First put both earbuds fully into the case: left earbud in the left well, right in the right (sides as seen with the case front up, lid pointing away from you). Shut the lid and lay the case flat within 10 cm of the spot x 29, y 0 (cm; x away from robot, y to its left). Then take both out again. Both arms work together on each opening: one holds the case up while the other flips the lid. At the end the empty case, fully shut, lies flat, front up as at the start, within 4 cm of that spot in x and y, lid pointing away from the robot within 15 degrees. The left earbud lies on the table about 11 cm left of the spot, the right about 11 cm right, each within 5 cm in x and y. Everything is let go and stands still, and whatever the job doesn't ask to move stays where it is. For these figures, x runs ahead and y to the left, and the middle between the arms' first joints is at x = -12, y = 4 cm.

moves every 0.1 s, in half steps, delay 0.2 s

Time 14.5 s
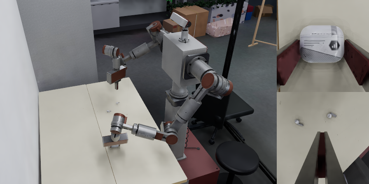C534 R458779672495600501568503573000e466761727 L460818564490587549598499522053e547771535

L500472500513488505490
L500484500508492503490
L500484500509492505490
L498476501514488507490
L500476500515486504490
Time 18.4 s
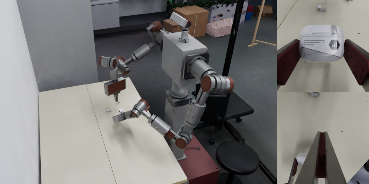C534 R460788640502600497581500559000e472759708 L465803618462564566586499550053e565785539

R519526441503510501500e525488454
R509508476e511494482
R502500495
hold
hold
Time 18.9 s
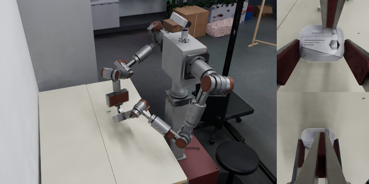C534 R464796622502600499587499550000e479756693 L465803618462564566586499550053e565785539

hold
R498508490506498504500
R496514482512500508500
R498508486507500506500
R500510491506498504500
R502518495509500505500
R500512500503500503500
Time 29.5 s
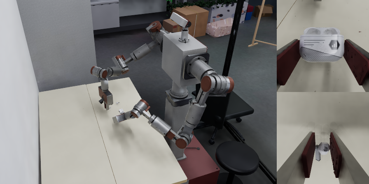C534 R439811654500600500448500585018e470765722 L465804617462565566586500551053e565785539

R500470500e504498485
R497470499e507498481
R499476498
R502488499
R500496500
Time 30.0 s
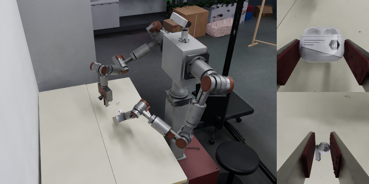C534 R439803654500600500448500585018e470763720 L465804617462565566586500551053e565785539

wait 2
R501500497500502500500e501500497
R501500493500508500500e503500492
R503500488500516500500e504498485
R505500482503524501500e507498477
R505498478503532501500e510496469
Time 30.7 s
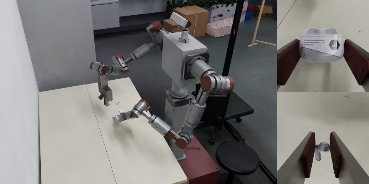C534 R439802653500600500451500587018e470762718 L465804617462565566586500551053e565785539

R507498471503538503500e515496465
R509498467503542503500e517496459
R513498466502544504500e519496459
R515498465502548505500e522496457
R518498463504552505500e522492453
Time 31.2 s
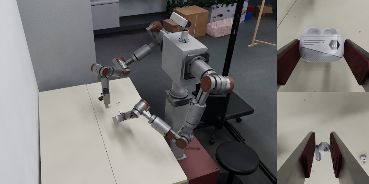C534 R441802646498600503484497599018e473761709 L465804617462565566586500551053e565785539

R522498461504552505500e526490451
R521496464504550505500e527492453
R524496465502550505500e528490455
R526496466503550507500e529490456
R527496468505548506500e529490456
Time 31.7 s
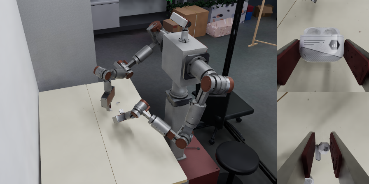C534 R445801637496600508533494594018e479760698 L465804617462565566586500551053e565785539

R526496471503544507500e528488459
R523496474503540507500e526490466
R522496477502536505500e524490470
R521496479502530505500e521492473
R518496485502524505500e517494479
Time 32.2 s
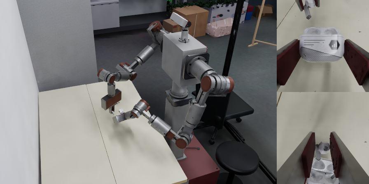C534 R452801630494599513570495571018e486757688 L465804617462565566586500551053e565785539

R513498490502518504500e513496485
R506498493501510502500e507498492
R503500497e503500497
hold
hold
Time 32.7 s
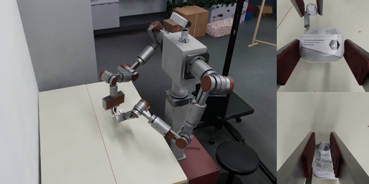C534 R455800627493598516581496558018e490756684 L465804617462565566586500551053e565785539

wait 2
R502502499
R503504497
R503504497498498501500
R503504497
R504504498
R504504498
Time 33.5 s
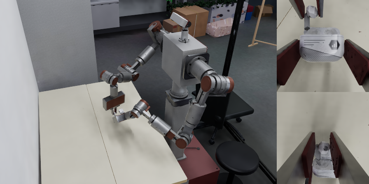C534 R455800626493599515581497558018e490756683 L465804617462565566586500551053e565785539

R503506497499498498500e488500508
R503504497e486500508
R500502500
R502504499
R501502497
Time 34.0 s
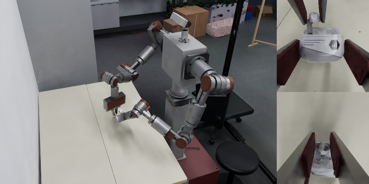C534 R457801625493599515580496559018e489756684 L465804617462565566586500551053e565785539

R503500497
R503502497
R503502497
R503500497
R501500497e490498507
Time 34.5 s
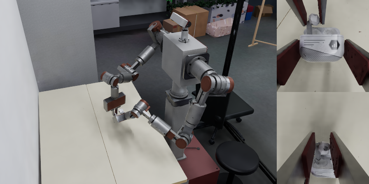C534 R457802625493599515581496559018e489756684 L465804617462565566586500551053e565785539

Re490498507
hold
hold
hold
R497502497
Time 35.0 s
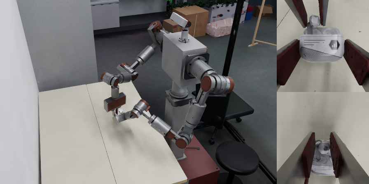C534 R457802624493599515581497559018e488755684 L465804617462565566586499551053e565785539

R494502496
R494502496
R495502498
hold
R499500498
R498500496
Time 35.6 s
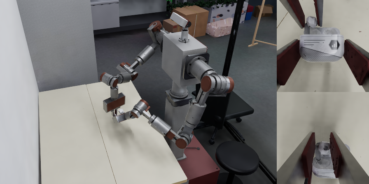C534 R456802624493599515580496559018e488755684 L465804617462565565586499551053e565785539

R500500496
R502500495
R502500495
R503500497
R503502497e494500505
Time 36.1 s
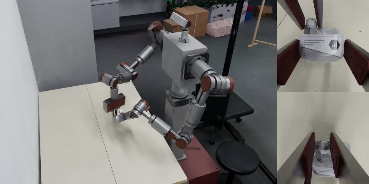C534 R457803623494599515580496560018e488754683 L465804617462565565586499551053e565785539

R503502497e494500505
R503500497
R503500497
R503500497
hold
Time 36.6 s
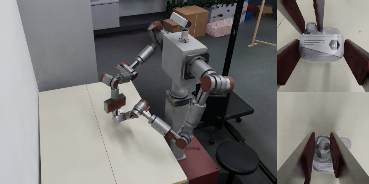C534 R458803622494599515580496559018e488754683 L465804617462565566586499551053e565785539

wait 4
R501500497
R502500495
R502500495
R503500497
R503498497
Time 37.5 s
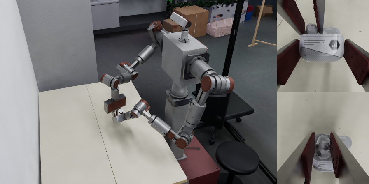C534 R458803621494599515580496559018e488754683 L465804617462565565586499551053e565785539

R501498497
R501500497
R502502495
R504500494
R503500497
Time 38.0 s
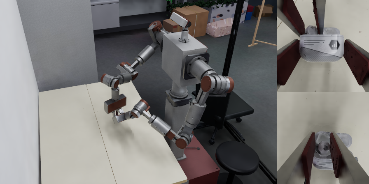C534 R458803621494599515580496559018e488753682 L465804617461565566586499551053e565785539

R503500497
hold
hold
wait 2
R499500498498500501514
R499500498498500501505
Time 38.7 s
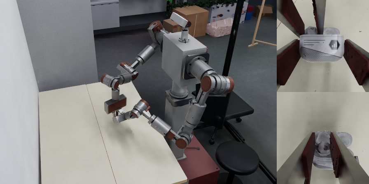C534 R459803620494599515581496559018e489753682 L465804617462565565586499551053e565785539

R500492500
R500484500
R499478498
R500472496
R497474503
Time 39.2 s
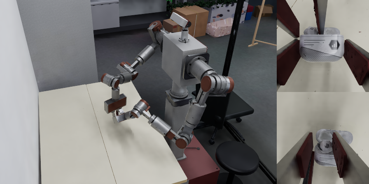C534 R458801620493599515581497559024e488752681 L465804617462565566586499551053e565785539

R494476511
R493484510
R491486513500500500508
R490484518500500500508
R491486513
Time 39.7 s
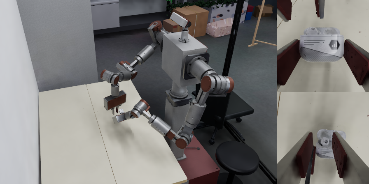C534 R458795621493599515581497559026e486750681 L465804617462565566586499551053e565785539

R496494506
hold
hold
hold
hold
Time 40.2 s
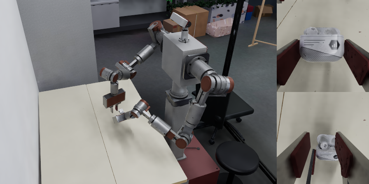C534 R456793623493599515581497559031e485751683 L465804617462565566586499551053e565785539

R497502503500498500500e498502505
R490506511497490499500e491510515
R482512523496482495500e484518532
R474520536495476494500e477526546
R471524548493468494500e473532561
R470528560493460494500e470538575
R471532572494456496500e471540586
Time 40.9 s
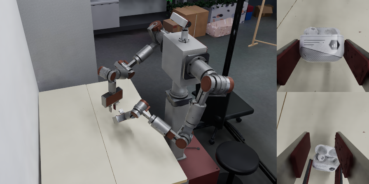C534 R452795629494599510570497571031e481755691 L465804617462565566586499551053e565785539

R475534581494452496500e473542596
R485538588496448495500e478542602
R494538593498446496500e484538606
R502536598498444496500e489534611
R509534597498446496500e495530610
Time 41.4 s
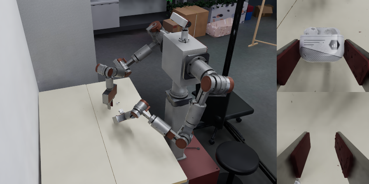C534 R447803648496600502530499595031e475765714 L465804617462565566586499551053e565785539

R516532594499448498500e501526605
R523530586501452497500e504520597
R526526578503458497500e506514585
R523520566501464497500e507510569
R518514549501474497500e508508551
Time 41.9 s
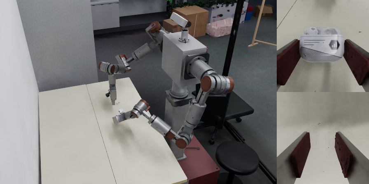C534 R451811672499600500480500598031e474771740 L465804617462565566586499551053e565785539

R513508529501486497500e504504529
R505504511e501500513
hold
hold
hold
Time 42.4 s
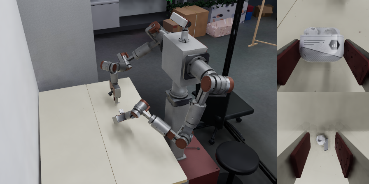C534 R454814680501600500464500593031e475773750 L465804617462565566586499551053e565785539

hold
R500504500
R500508500
R500510500
R500510500
R500508500501500502500
R500506500
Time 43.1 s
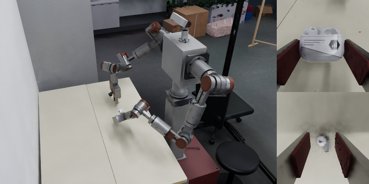C534 R455815680501600500464500593031e475773750 L465804617462565566586499551053e565785539

R500506500
R500506500
R500506500
R500504500
R500504500
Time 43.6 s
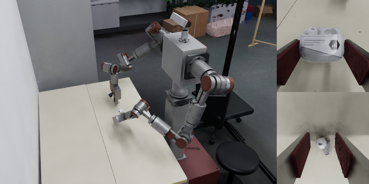C534 R455817680500600500464500593031e476774750 L465804617462565566586499551053e565785539

R500506500
R500506500
R500504500
R501504502
R501506502
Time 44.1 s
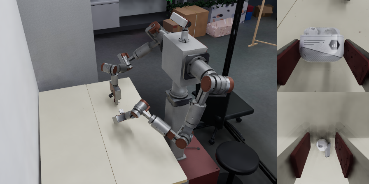C534 R455818680500600500464500593031e476774751 L465804617462565566586499551053e565785539

R500506500
R500504500
R500504500
hold
hold
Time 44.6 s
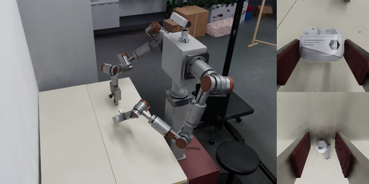C534 R455819680500600500464500593031e477774751 L465804617462565566586499551053e565785539

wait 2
R498500501500500500495
R496498502499500498495
R496500502499500498494
R498500501500500500494
R500500500500500500494
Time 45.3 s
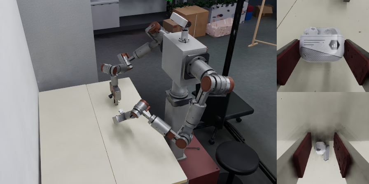C534 R455820680500600500464500593027e477774751 L465804617462565566586499551053e565785539

R500500500500500500494
R500500500500500500494
R500500500500500500494
R500500500500500500494
R500500500500500500495
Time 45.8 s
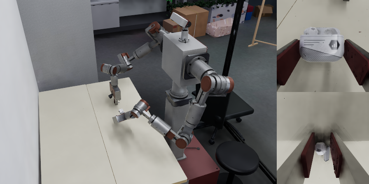C534 R454820680501600500464500593018e477774751 L465804617462565566586499551053e565785539

R500500500500500500495
R500488500500500500507
R500476500
R500470500
R500470500
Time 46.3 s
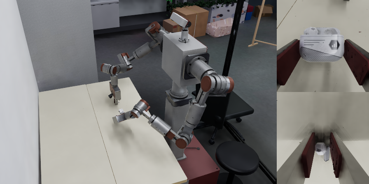C534 R454819681501600501464500593018e476774751 L465804617462565566586499551053e565785539

R500472500
R498484501
R499484498
R499476498
R500470500
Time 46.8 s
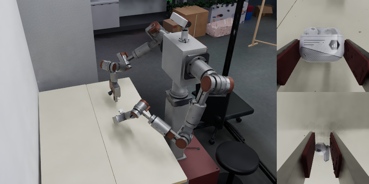C534 R454812681501600501464500593018e474772750 L465804617462565566586499551053e565785539

R500470500
R500472500
R499472498
R499474498
R500486500
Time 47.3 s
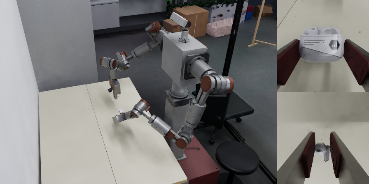C534 R454805681501600501464500593018e472770748 L465804617462565566586499551053e565785539

hold
hold
hold
R499500498500502500500e499500498
R499500492500506500500e499500494
R500500485500512500500e498498486
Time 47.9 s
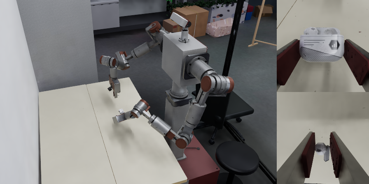C534 R454803681501600500464500593018e471769746 L465804617462565566586499551053e565785539

R501500478500518500500e497496479
R502500471502522499500e496496471
R503500463502526499500e495494465
R503500457503528501500e495492460
R504500454503532501500e495492456
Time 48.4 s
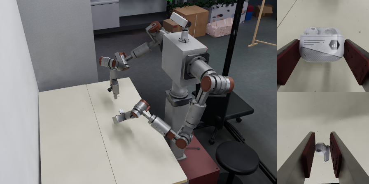C534 R455802675501600501479499598018e470768741 L465804617462565566586499551053e565785539

R504500450503536501500e496490453
R505500447503540501500e497488451
R507498447503540503500e498486448
R508496446504540505500e499486445
R508496446504542505500e501484445
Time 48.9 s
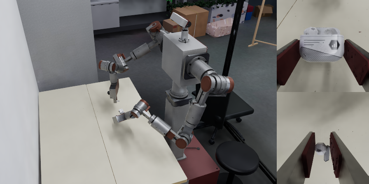C534 R456802663501600504514496599018e469765729 L465804617462565566586499551053e565785539

R510496445502544505500e502482446
R510496445503544507500e504482446
R511496447503542507500e506480445
R512496449503542507500e507480447
R510496454504540509500e507478448
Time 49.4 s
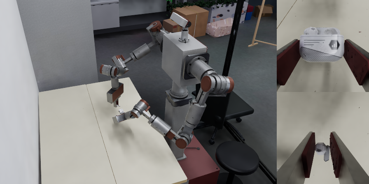C534 R458802649498600507553495585018e470761715 L465804617462565566586499551053e565785539

R511494456504538509500e509480452
R511494460502536510500e508480455
R510494463502532510500e509482461
R509496467502530510500e510482463
R509496472502526510500e510486469
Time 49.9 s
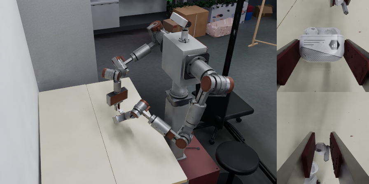C534 R461801638493599512581498559018e472756703 L465804617462565566586499551053e565785539

R507496477501522508500e508488474
R504496480501518506500e506490480
R503496488500512504500e505492487
R501498493499506503500e502496495
Re501498497
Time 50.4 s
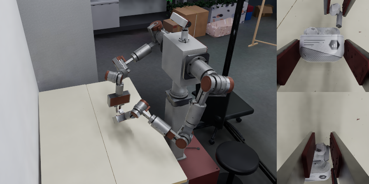C534 R462800631489598516591504540018e474753696 L465804617462565566586499551053e565785539

hold
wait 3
R501502497
R500504496
R501506497
R501506497e518516496
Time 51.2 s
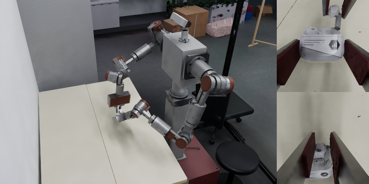C534 R462800631489598515592504539018e474753695 L465804617462565566586499551053e565785539

R501504497498500501500e522518495
R505504496
R503504497
R501504497
R501504497
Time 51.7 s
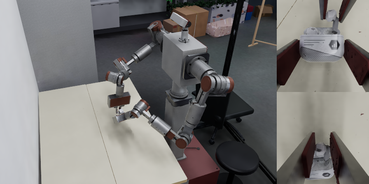C534 R462801630488598515592506538018e477755694 L465804617462565566586499551054e565785539

R501504497e515512495
R501502497e519512494
R505502496
R502502495
R502502495
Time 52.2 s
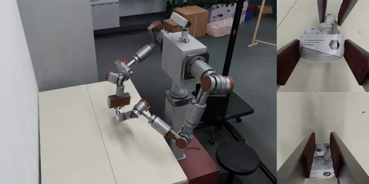C534 R462802629488598514592506538018e479756693 L465804617462565566586499551054e565785539

hold
hold
Re508506499
Re508506499
hold
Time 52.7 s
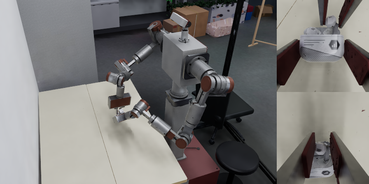C534 R463802628488598515592506538018e480756692 L465804617462565566586500551054e565785539

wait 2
R503500501
R505502502
R506502504
R503500503
R503500501
